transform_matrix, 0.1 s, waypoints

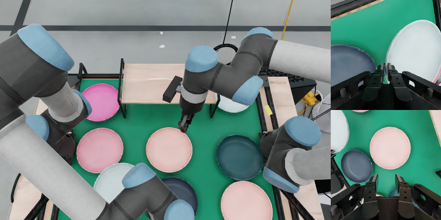R 17 -61 262, -22 6 -97, 88 -43 -23, 34. L -222 84 127, 18 37 -91, 41 81 41, 6. Camera -288 18 1018, 43 -1 -90, -1 -100 1
right matrix: 0.429 0.876 -0.221 0.017 0.902 -0.427 0.060 -0.061 -0.042 -0.225 -0.973 0.262; gripper: 0.034
left matrix: -0.894 0.410 0.184 -0.222 0.449 0.814 0.369 0.084 0.002 0.412 -0.911 0.127; gripper: 0.006

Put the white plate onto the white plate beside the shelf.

right matrix: 0.242 0.898 -0.368 0.022 0.970 -0.227 0.084 -0.012 -0.008 -0.377 -0.926 0.204
left matrix: -0.756 0.596 0.271 -0.185 0.655 0.687 0.314 -0.010 0.001 0.415 -0.910 0.139; gripper: 0.000
